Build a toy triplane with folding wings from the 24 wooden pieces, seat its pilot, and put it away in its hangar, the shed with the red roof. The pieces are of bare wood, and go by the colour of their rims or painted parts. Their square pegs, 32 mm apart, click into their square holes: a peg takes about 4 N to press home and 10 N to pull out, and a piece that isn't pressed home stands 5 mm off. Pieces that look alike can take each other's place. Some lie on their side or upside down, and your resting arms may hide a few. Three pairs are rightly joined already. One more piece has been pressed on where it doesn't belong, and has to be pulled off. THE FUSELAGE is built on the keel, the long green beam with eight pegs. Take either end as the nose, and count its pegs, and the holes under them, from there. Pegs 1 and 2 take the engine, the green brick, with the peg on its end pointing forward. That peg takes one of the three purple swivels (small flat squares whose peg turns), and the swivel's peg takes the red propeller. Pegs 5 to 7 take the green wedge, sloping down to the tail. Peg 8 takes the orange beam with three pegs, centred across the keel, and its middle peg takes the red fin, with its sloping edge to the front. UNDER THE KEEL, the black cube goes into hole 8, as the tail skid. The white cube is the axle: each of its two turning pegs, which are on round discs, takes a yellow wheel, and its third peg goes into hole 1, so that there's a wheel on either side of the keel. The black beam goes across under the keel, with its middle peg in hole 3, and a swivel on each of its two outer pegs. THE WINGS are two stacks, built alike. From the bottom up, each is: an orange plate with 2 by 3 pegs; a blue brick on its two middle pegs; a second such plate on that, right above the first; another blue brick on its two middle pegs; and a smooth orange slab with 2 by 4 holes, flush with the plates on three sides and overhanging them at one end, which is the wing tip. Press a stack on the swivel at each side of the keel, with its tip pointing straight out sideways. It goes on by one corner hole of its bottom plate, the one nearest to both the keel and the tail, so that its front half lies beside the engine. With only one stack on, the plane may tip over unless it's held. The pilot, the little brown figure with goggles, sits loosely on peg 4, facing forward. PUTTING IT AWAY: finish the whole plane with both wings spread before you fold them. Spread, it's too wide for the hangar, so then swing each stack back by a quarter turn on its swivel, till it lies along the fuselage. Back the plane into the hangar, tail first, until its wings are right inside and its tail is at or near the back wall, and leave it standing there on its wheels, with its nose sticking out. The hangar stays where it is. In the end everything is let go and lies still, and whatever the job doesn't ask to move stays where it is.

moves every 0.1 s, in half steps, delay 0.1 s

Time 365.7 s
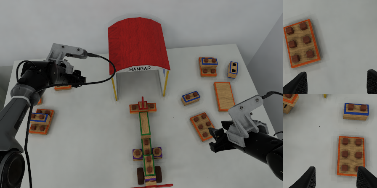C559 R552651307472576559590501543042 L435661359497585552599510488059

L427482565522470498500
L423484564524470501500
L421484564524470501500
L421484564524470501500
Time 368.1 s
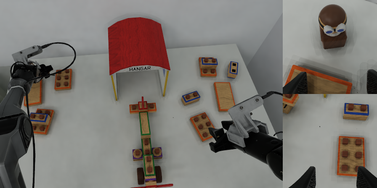C559 R552651307472576559590501543042 L391691381471581551586499551059

L485430529521504510500
L487430529519504510500
L487430529519504510500
L489436525517504508500
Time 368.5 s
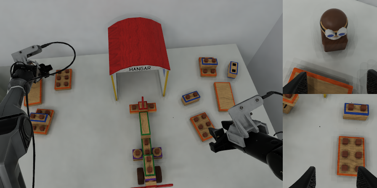C559 R552651307472576559590501543042 L390690382470580552586499551059

L492446519515502506500
L495462512510502503500
L497480506
L500494502
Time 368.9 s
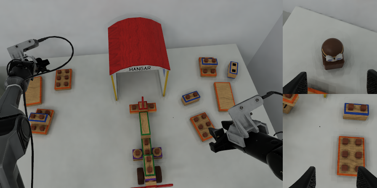C559 R552651307472576559590501543042 L389683385468575558587499550059

hold
hold
hold
hold
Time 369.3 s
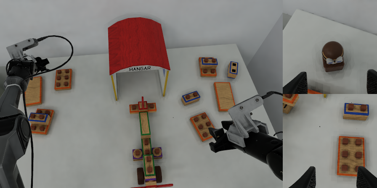C559 R552651307472576559590501543042 L389682385468575558587499550059

hold
L498506502
L495510506
L493516507
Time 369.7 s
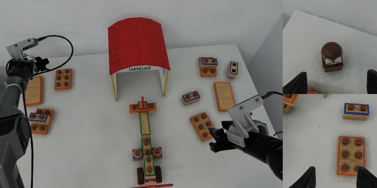C559 R552651307472576559590501543042 L389682386468575559587498549059

L491526507
L491532505
L492534503
L492530503496498500500
